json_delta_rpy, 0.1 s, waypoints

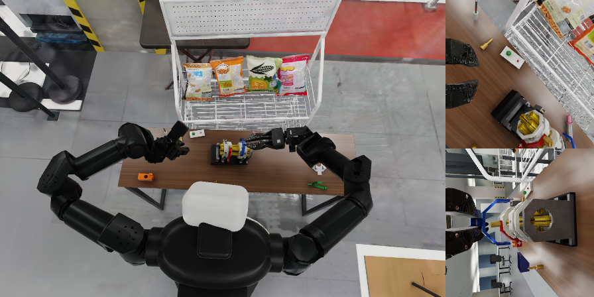R 455 -105 194, -6 95 -32, -100 -5 3, 13. L 426 175 188, 40 -23 -89, -66 -74 -10, 20. Camera 4 -26 1327, 35 2 -94, 5 -100 -1

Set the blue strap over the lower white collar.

{"right": {"position": {"x": -0.9, "y": -1.0, "z": -3.1}, "rotation": {"roll": -0.4, "pitch": -0.1, "yaw": 0.3}, "grip": 0.00}, "left": {"position": {"x": -0.3, "y": 0.0, "z": -0.4}, "rotation": {"roll": -0.2, "pitch": 0.5, "yaw": 0.0}}}
